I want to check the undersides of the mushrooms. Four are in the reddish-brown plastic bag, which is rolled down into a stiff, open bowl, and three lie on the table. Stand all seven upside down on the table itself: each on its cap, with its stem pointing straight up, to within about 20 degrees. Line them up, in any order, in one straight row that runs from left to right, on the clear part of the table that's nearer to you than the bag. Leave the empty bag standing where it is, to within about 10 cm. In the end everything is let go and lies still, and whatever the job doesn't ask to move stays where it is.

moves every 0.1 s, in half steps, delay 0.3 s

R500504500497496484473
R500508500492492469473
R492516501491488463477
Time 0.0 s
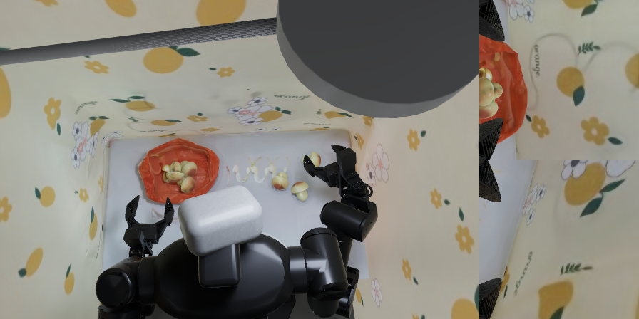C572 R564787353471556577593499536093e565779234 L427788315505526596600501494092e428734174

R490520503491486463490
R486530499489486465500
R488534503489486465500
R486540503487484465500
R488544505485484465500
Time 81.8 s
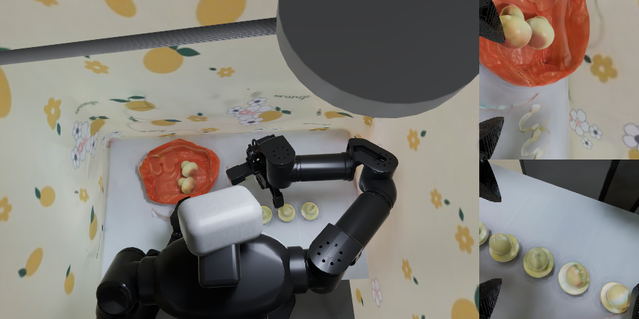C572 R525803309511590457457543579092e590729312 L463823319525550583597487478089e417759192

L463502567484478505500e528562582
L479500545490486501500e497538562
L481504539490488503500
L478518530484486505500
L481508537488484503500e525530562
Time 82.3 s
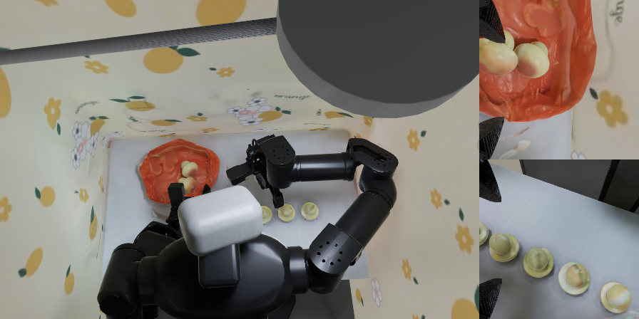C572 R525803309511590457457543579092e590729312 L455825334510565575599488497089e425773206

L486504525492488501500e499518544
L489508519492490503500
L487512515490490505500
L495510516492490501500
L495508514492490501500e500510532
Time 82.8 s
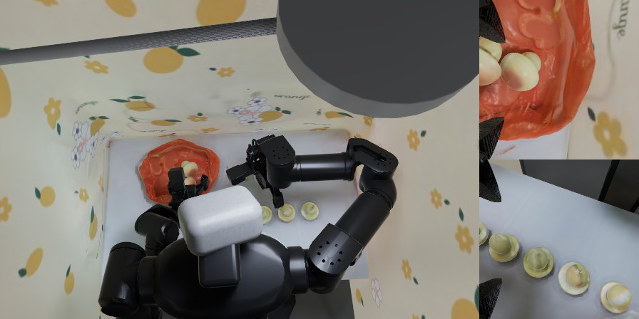C572 R525803309511590457457543579092e590729312 L450828340499573568599492510089e429780220

L495508508494492502500e486508529
L491510511494492504500
L497514508488488503500
L501508508490488501500
L502502506496494500500e495504518
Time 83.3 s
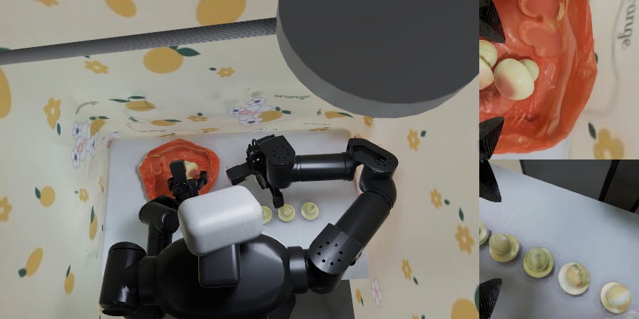C572 R525803309511590457457543579092e590729312 L448830343491578562598496519089e432782228

L498504502e486502505
L496504500
hold
hold
hold
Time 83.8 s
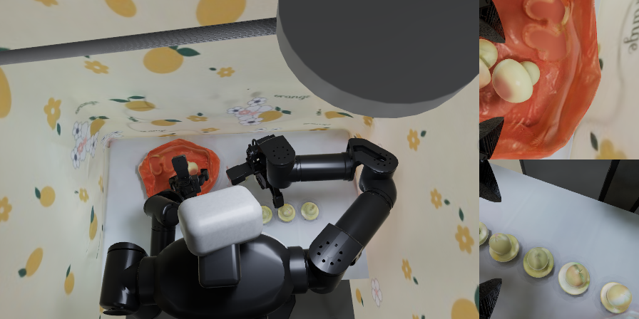C572 R525803309511590457457543579092e590729312 L448832344487581557597498525089e435783233

L499520512494504506492
L498538526487508513492
L496542532491506509494
L498540532e453502537
L495530518500500502467e446500522
L489520507500500504467
L502506502500502500474
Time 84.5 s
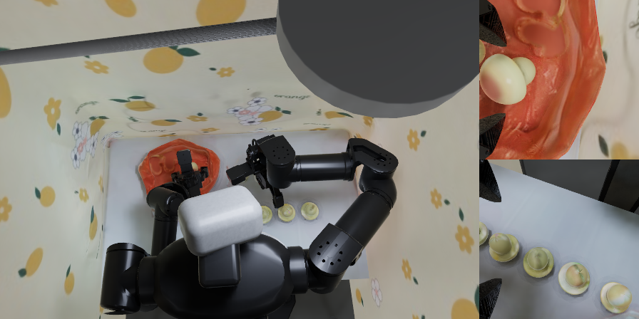C572 R525803309511590457457543579092e590729312 L448838349485583554598504522082e434784240

L500502500498502500488
L496486502498500500488e465496515
L492470505500500500488e458496521
L477442518
L478420520
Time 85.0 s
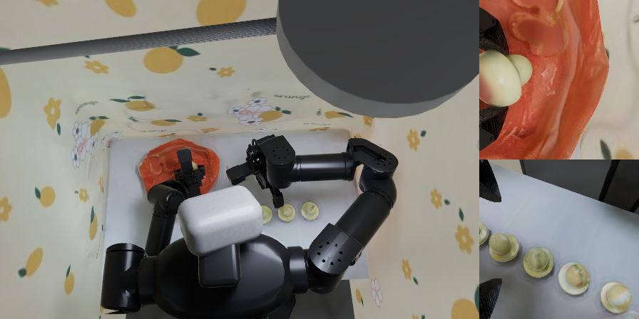C572 R525803309511590457457543579092e590729312 L447841351485583553598504522062e427784244

L484442521
L495478512e489498511
Le488498505
hold
hold
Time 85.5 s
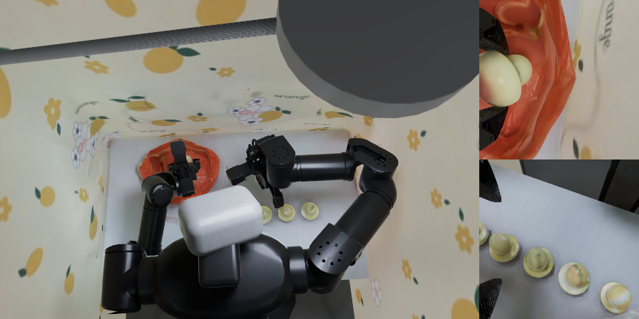C572 R525803309511590457457543579092e590729312 L444829354484583554598505521062e423783249

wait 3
L497480486496506506490
L494460469493512512490
L491460459495514510490e470496496
L488476447495512508490e451492482
L481494436495510512490
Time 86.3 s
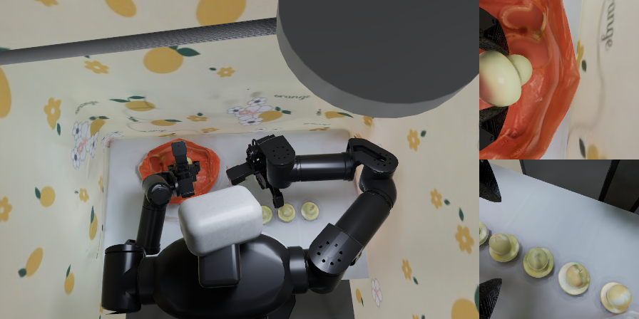C572 R525803309511590457457543579092e590729312 L443827351483584552598509518062e422783249

L487500433495510510490
L489504429493510508490e462488449
L487506431494510506490e460486449
L485512431493508508490e453482452
L485514433495508508490
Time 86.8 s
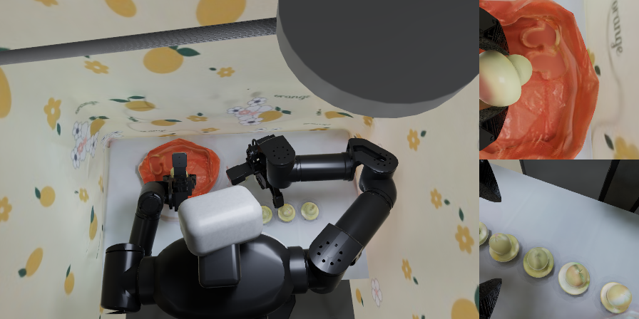C572 R525803309511590457457543579092e590729312 L440823336481585550598517507062e415782243

L487516431495510508490
L489518431494508506490
L491522433494508506490e462470451
L491524435496510506490e462468451
L491528433494510506490
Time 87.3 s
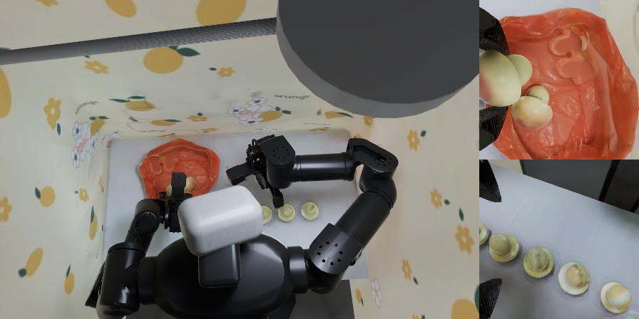C572 R525803309511590457457543579092e590729312 L437826320480586548597524499062e406777230

L493530435494510506490
L497520460496506504490
L499520466496506504490
L496522470496506504490
L499524466494508504490e498488480
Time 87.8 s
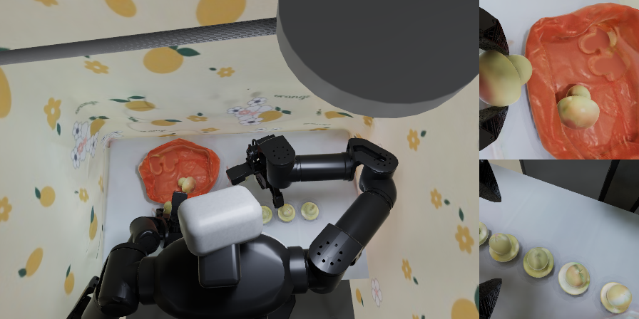C572 R525803309511590457457543579092e590729312 L434833305478586545595529491062e398770219

L500518478496506502490e503494482
L501516484498504502490
L499514490498504502490
L501516486
L499516490498504502490
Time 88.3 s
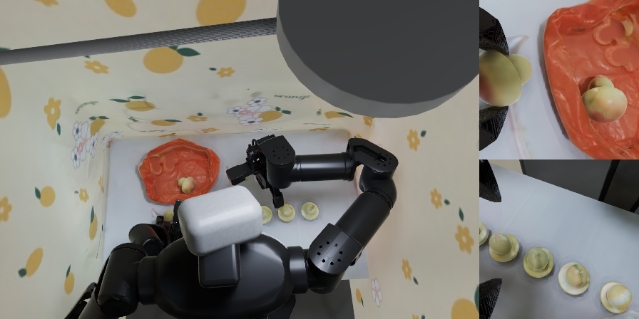C572 R525803309511590457457543579092e590729312 L433837299478587544594532485062e396767215

L501512490
L502512494498502502490e506504498
L500512496498502502490e508506501
L502512496
L502506498498502500524
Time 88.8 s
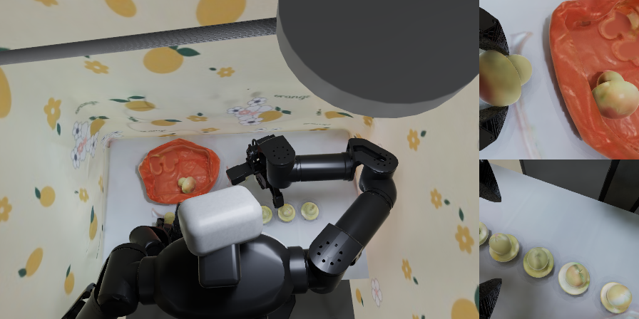C572 R525803309511590457457543579092e590729312 L432841297477587543593533482062e395767215

L502502500498502500524
L502502500500500500519
L500500500500500500508
hold
hold
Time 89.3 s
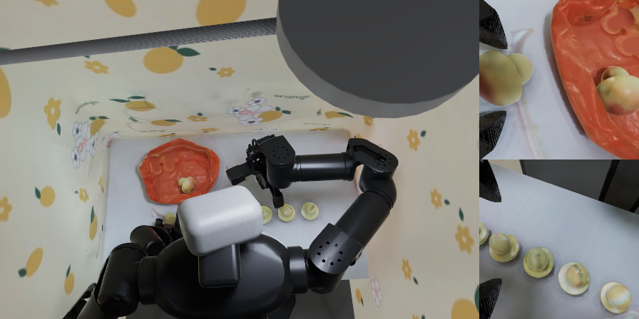C572 R525803309511590457457543579092e590729312 L432842296477588542592534480080e396767215

hold
hold
L508476497
L517452491
L525440494
L523438494
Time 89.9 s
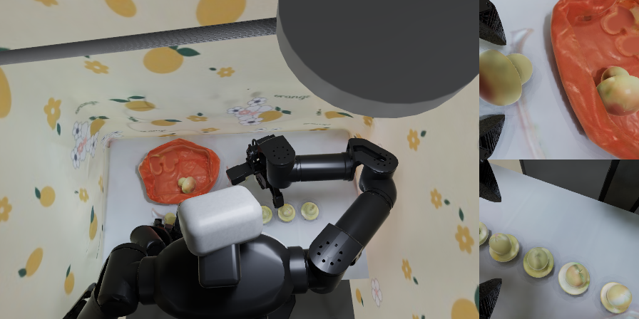C572 R525803309511590457457543579092e590729312 L433842296477588542592534479085e397768215

L514458497503488492500
L506478498503478486500
L496492496501472484507
L494498496501468484507
L494502496501466482506
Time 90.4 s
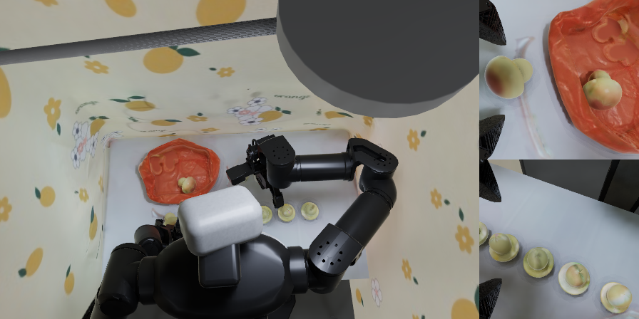C572 R525803309511590457457543579092e590729312 L437830294478588541594531484085e406770211

L494504496501466482500
L490504495499466484500
L492504495499466484500
L490506495499466484500
L494506494499466484500
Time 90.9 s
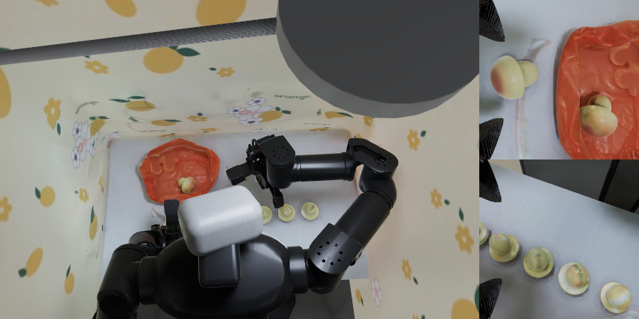C572 R525803309511590457457543579092e590729312 L436829294481591536598516513092e412768204

L494506496499464484500
L498506496499464484500e509492489
L498504498499480492500e490494495
L500504496
L504502498
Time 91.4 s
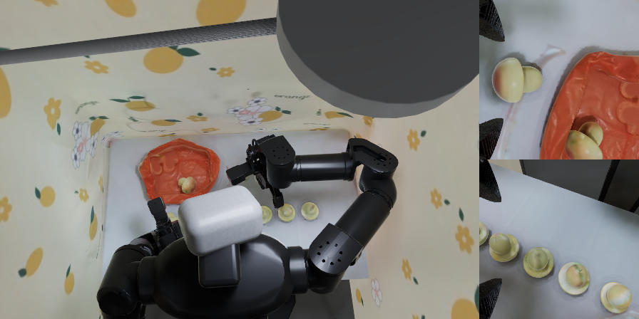C572 R525803309511590457457543579092e590729312 L434830293484594531590502543092e420767199

hold
hold
hold
hold
L498524506
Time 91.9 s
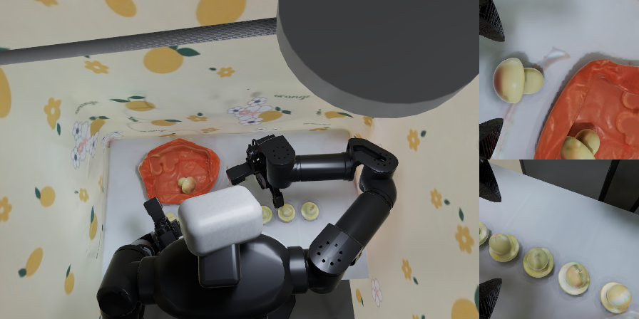C572 R525803309511590457457543579092e590729312 L434831293484594529588500548092e419766199

L493548512498498498500
L493554514498498498493
L491548515500500500493e468506520
L497528508500500500494e465502515
L498514502498502502465
L502510504500500500467
L500506504500500500474
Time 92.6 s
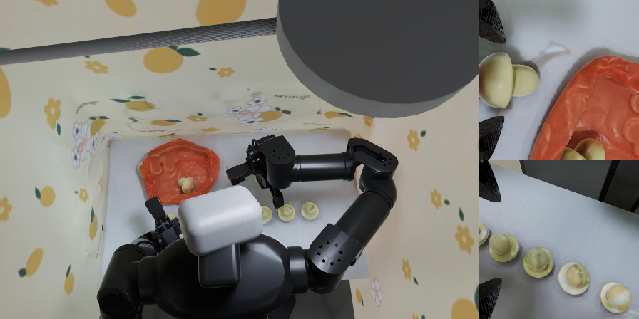C572 R525803309511590457457543579092e590729312 L432841295484595529587500549087e416768201

L500504500500500500488
L500494496500500500488e484494501
L501484492500500500488e480492496
L503468486
L503456484
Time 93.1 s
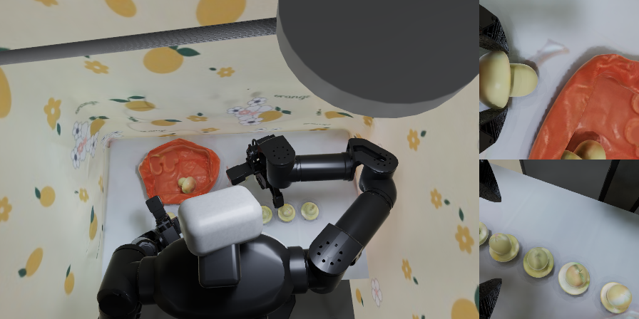C572 R525803309511590457457543579092e590729312 L432842296484594529588500548066e414768202

L501470492
L498490500
hold
hold
L500498502514504503490
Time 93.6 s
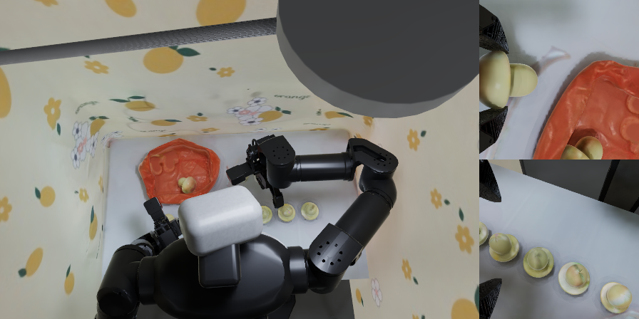C572 R525803309511590457457543579092e590729312 L432836294484594529588500548066e411765200

L500496504527508508490
L506498494529510510490
L510500495529510508490
L512502495527510508490
L508506495527510510490
L510508497527510510490
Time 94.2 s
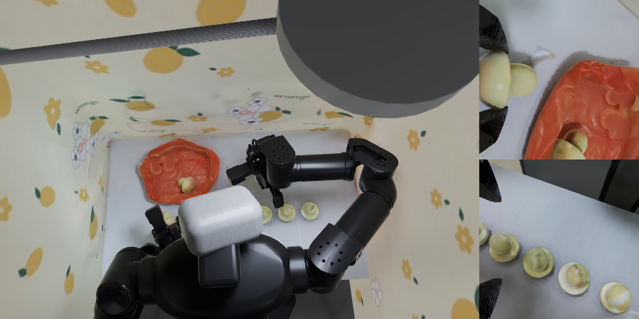C572 R525803309511590457457543579092e590729312 L431835297479585549590497544066e410757192

L508512495527510512490
L506512498529508512490
L506516498529508512490
L506518498529508512490
L504518500529506514490
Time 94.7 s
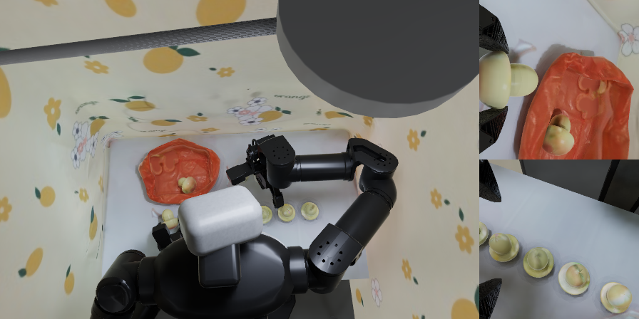C572 R525803309511590457457543579092e590729312 L431834299476564573594496535066e409751187

L502520500527504514490
L504520500527506512490
L502514500516504507524
L502512498502500502524
L504500502500500498520
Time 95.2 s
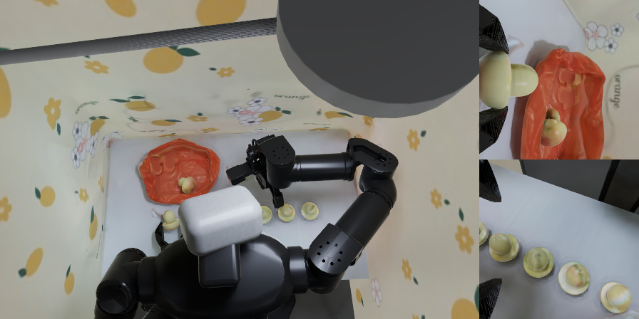C572 R525803309511590457457543579092e590729312 L432836299474538589596500528066e415755189

L502500502500500498509e489502507
Le487502507
L502496502
hold
hold
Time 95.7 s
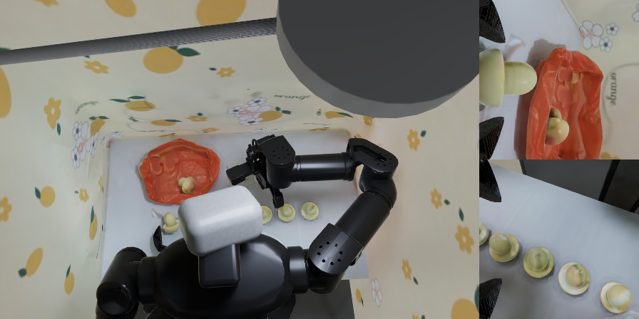C572 R525803309511590457457543579092e590729312 L432838299474534590596500527090e416758191

hold
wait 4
L500476496
L503452490
L505444484
L503446484
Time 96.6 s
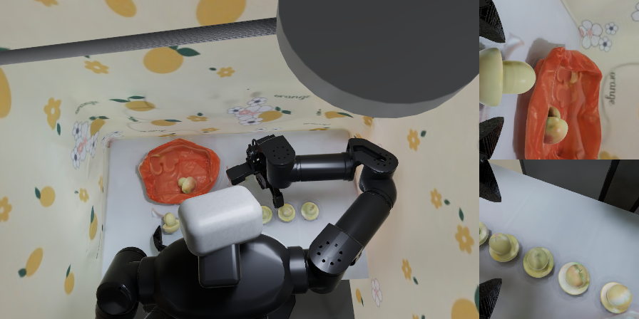C572 R525803309511590457457543579092e590729312 L432837299474534590596500527090e415758190

L503458488496500500500
L501472490494500500500
L498486494480500495476
L496498496469500492476
L498490502469500490480
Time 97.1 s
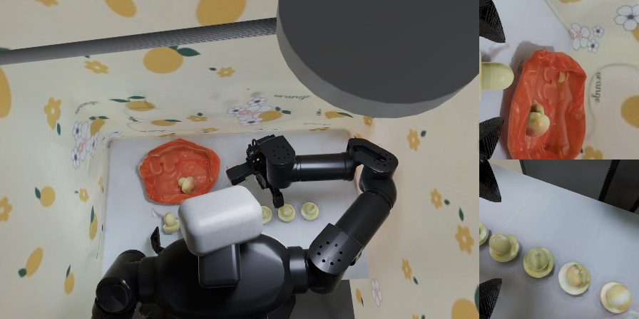C572 R525803309511590457457543579092e590729312 L433825296474536590596500527090e411749185

L496492500469498490492
L496490502469498492500
L496492502469500492500
L496490504469500490500
L491490507469498492500
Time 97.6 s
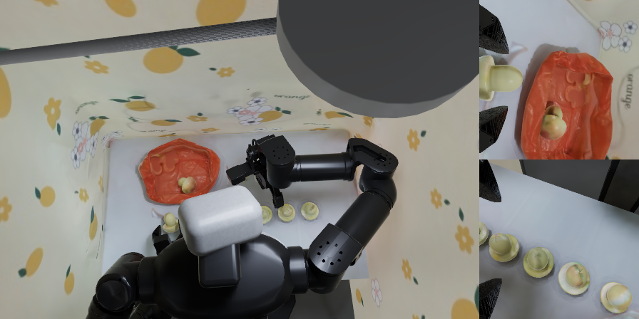C572 R525803309511590457457543579092e590729312 L433826294478562575596499529066e405743184

L491488513470498494500e520554526
L491488517473498492500
L487488519486498497500
L482490521
L496500504
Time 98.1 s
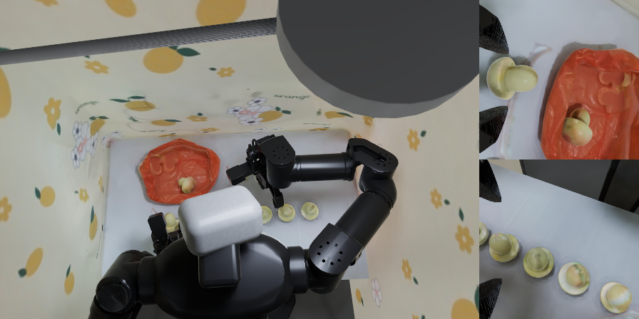C572 R525803309511590457457543579092e590729312 L434826292486586550596499529066e405749188

hold
hold
L495522512
L492544521
L492550525500500500492
L494544524500500500492
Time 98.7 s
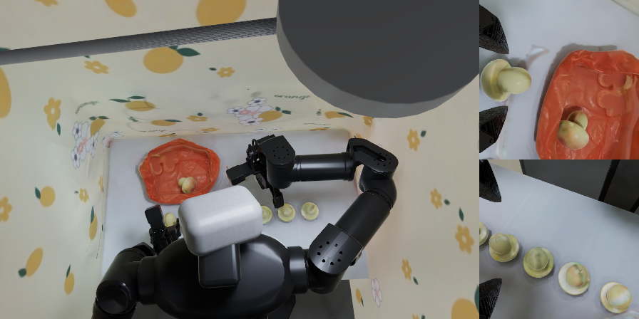C572 R525803309511590457457543579092e590729312 L432826295485587547595500530066e407755192

L497528514500500500494
L500516506500500498465
L500512506500500498467
L496508504500500500475
L498504500500500502486
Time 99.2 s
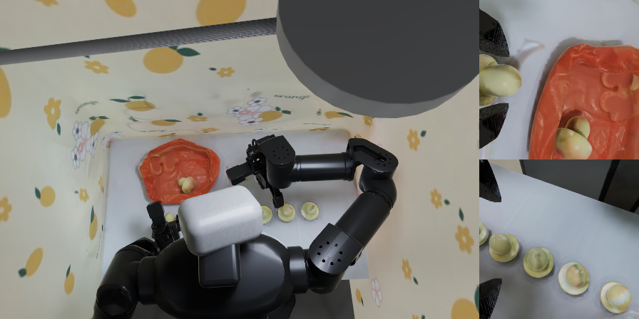C572 R525803309511590457457543579092e590729312 L431835299485587547596500530055e407760196

L498494496498500502486
L499484492498500500486
L499466492
L499458484
L499474490
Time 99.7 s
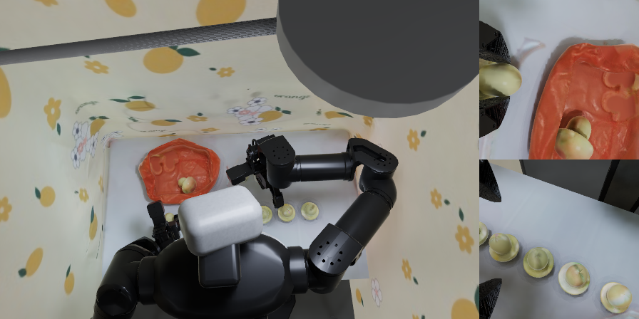C572 R525803309511590457457543579092e590729312 L431835300486587547596500530041e407760196

L498492496
hold
hold
hold
L504496500514504503490
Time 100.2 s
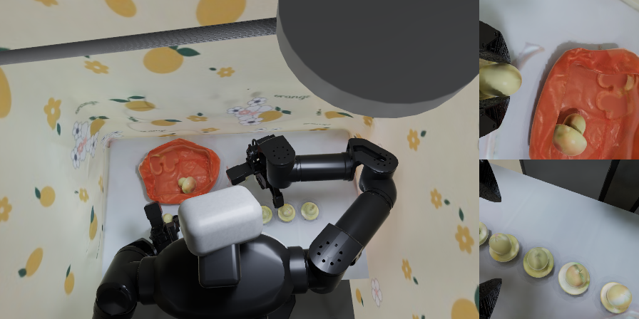C572 R525803309511590457457543579092e590729312 L431829298486587547595499530041e407757194

L508492503530508504490
L531496490530510502490
L539502485528510504490
L549504488528510502490
L551506488528510502490
L553508492530510504490
L553510494530510504490
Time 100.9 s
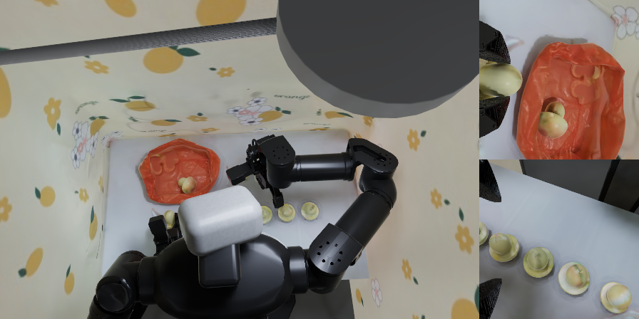C572 R525803309511590457457543579092e590729312 L434825301485569570597497524041e405747187

L552512496530510504490
L550514500532508506490
L532514498518504503490
L526516498516504503490
L528506504524506504490
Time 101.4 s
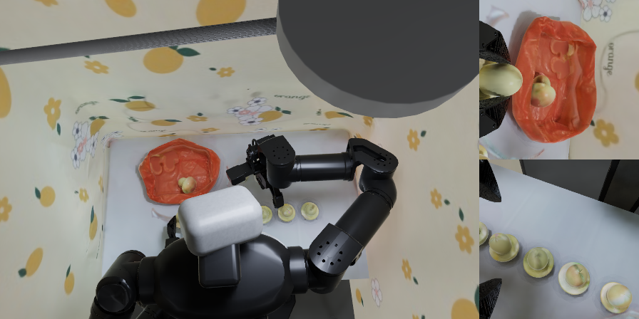C572 R525803309511590457457543579092e590729312 L445825301488544589599497515041e409749186

L526516500518504503490
L518516501516504503490
L514514503518504503490
L512516501516504505490
L512514501514502503490
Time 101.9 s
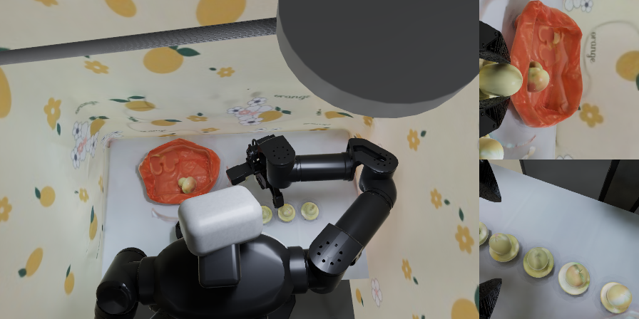C572 R525803309511590457457543579092e590729312 L452827301491527596599498510041e416757190

L510514501514502503490e503534536
L508516501514504503490e499536542
L508512503510504503490
L504508500504502502524
L506502500502502500524
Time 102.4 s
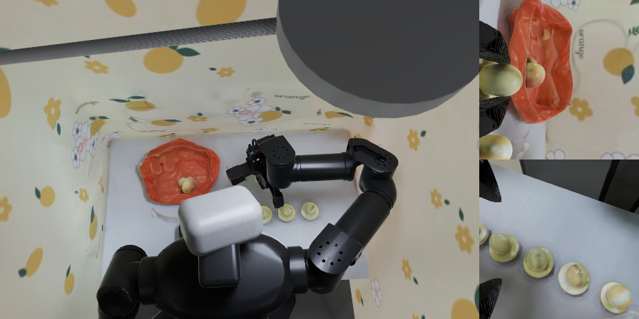C572 R525803309511590457457543579092e590729312 L454830301492513599600500509041e419765197

L504500500500500500519
L504500500500500500508e491502507
L504498500e489502507
hold
hold
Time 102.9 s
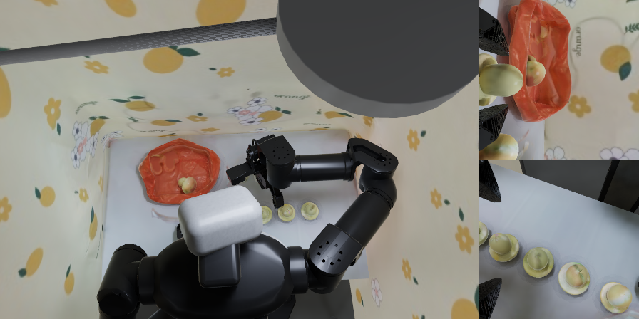C572 R525803309511590457457543579092e590729312 L454831301492510599600501508062e419768200

hold
L501476492
L501450484
L497444490494500506500
L490452503487498513500
L482460527482498521529
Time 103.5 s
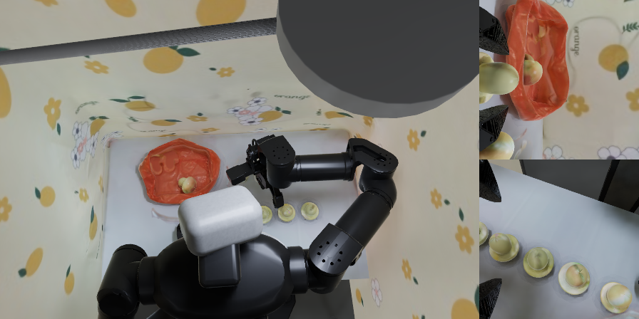C572 R525803309511590457457543579092e590729312 L455828301493510599600501507063e417766199

L475470544478500526529
L466474558478500524522
L465476562478500522509
L467484562476504520500
L467486562475506516500
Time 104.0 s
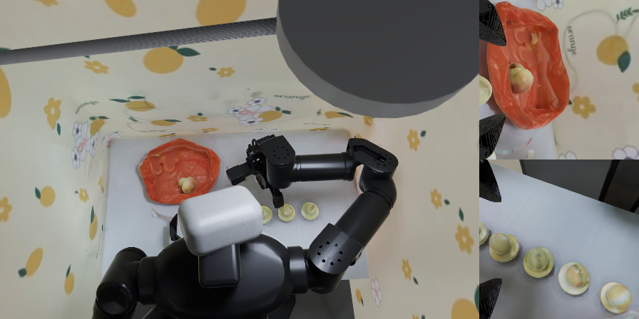C572 R525803309511590457457543579092e590729312 L451821306490525596598520505087e412757191

L474492552476510500500
L483492545477512486500
L481500535477512482500
L481498533480510478500
L480504529478510478500
